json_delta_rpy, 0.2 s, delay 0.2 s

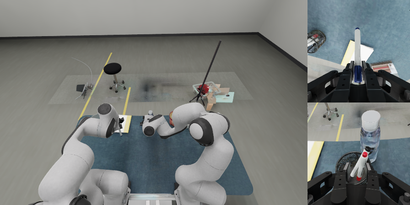R 497 61 141, 65 11 -75, 4 -99 -11, 30. L 378 273 305, 30 8 -95, -36 93 -3, 15. Camera -125 -25 1141, 65 3 -76, 3 -100 -1

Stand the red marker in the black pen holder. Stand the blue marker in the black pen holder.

{"right": {"position": {"x": -4.4, "y": -15.7, "z": 20.8}, "rotation": {"roll": 0.1, "pitch": -0.1, "yaw": -3.4}, "grip": 0.46}, "left": {"position": {"x": 1.5, "y": -9.2, "z": -0.3}, "rotation": {"roll": 0.5, "pitch": -0.4, "yaw": -0.1}, "grip": 0.00}}
